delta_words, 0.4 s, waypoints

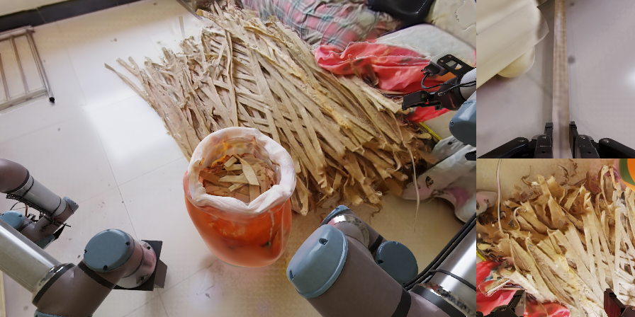R 516 521 506, 2 86 51, -100 1 1, 88. L -972 1241 363, -45 88 13, 29 0 96, 21. Camera 1265, 2 85 53, 100 -2 0

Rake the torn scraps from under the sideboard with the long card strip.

L right 1 down 3 near 2 tipright 1 close 21
